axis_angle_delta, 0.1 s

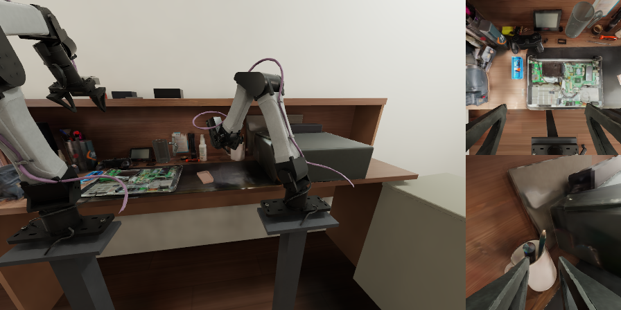R 442 -208 140, 76 -63 -15, -65 -71 -29, 33. L 269 352 310, 48 0 -88, 0 -100 0, 90. Camera -395 -64 338, 94 -13 -32, -14 -99 0

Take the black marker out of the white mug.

right position: 0.9 0.9 -0.3; rotation: 0.02 -0.76 -0.65 7.4; gripper: 3.2
